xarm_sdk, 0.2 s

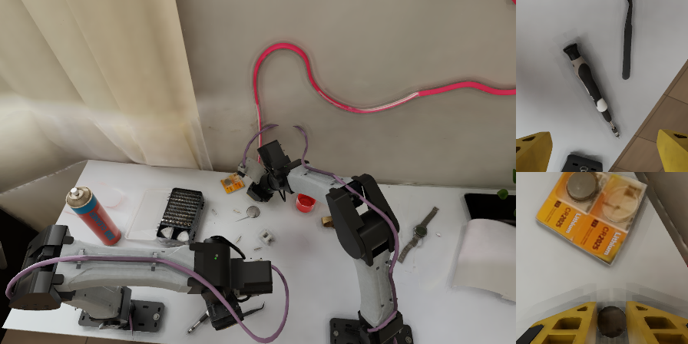R 385 12 13, 23 47 -86, 90 -44 0, 18. L 37 53 122, -1 0 -100, -91 -43 1, 70. Camera -95 -19 878, 53 2 -85, 8 -100 2
right.set_servo_cartesian([384.9, 11.6, 13.1, -179.9, -31.2, 63.8])
right.set_gripper_position(165)
left.set_servo_cartesian([37.2, 53.3, 122.5, 179.6, 0.0, -64.8])
left.set_gripper_position(630)

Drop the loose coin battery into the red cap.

right.set_servo_cartesian([380.8, 3.7, 45.9, -179.8, -28.9, 63.7])
right.set_gripper_position(125)
left.set_servo_cartesian([37.2, 53.2, 122.7, 179.6, 0.1, -64.8])
